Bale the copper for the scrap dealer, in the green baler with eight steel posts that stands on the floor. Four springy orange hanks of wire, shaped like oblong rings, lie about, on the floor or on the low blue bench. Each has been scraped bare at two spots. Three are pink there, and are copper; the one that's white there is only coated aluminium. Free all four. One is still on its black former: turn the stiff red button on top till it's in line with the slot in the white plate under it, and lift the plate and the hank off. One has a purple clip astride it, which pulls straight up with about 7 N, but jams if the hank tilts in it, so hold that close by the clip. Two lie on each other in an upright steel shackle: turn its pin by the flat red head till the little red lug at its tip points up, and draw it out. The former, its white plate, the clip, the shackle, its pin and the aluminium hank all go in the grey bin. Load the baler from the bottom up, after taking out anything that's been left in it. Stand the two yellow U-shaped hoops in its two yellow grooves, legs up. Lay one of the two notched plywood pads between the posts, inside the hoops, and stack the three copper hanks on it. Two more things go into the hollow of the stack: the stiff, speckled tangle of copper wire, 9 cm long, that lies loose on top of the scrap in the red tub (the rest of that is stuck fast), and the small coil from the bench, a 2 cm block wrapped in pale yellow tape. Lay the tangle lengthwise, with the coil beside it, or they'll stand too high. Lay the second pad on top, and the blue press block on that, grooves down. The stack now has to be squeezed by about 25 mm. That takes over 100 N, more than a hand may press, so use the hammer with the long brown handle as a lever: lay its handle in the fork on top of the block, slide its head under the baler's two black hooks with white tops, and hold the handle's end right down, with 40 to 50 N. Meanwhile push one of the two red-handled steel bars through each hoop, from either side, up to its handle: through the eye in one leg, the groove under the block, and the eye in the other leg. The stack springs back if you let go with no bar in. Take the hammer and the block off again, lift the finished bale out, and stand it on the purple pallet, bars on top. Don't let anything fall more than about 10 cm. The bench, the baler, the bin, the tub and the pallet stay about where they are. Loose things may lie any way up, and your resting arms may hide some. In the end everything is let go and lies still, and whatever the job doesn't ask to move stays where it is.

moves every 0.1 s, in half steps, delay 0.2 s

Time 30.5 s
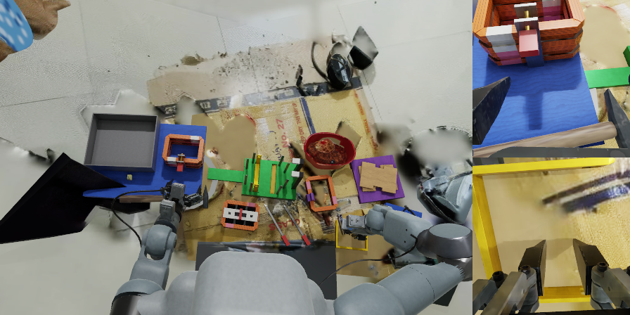C570 R624877301498600500511500599027e634719266 L461823342517559579598499479102e430765194

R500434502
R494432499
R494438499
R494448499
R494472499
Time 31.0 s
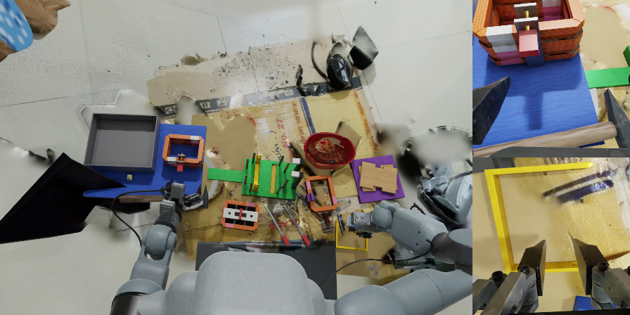C570 R625863302498600500511500599027e639710262 L461823342517559579598499479102e430765194

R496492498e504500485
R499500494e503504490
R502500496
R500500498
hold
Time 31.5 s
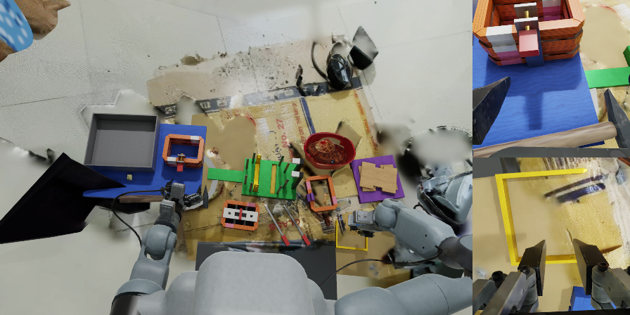C570 R625858302498600500511500599027e641707257 L461823342517559579598499479102e430765194

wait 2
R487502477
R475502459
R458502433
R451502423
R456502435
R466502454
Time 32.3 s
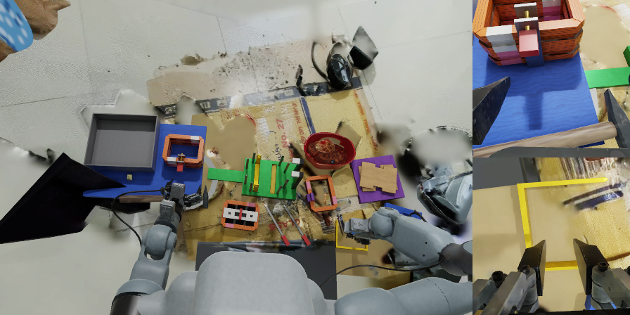C570 R621858295499600501511499599027e642706254 L461823342517559579598499479102e430765194

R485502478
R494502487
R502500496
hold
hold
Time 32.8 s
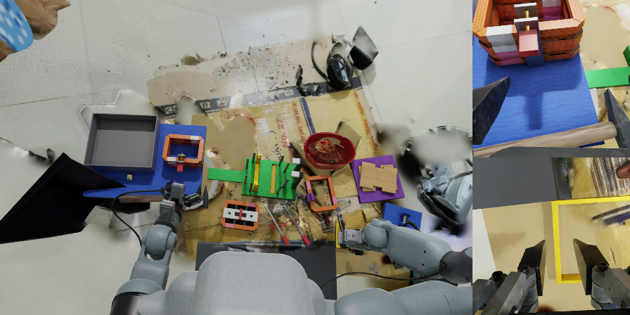C570 R614859286498600500511500599027e643706252 L461823342517559579598499479102e430765194

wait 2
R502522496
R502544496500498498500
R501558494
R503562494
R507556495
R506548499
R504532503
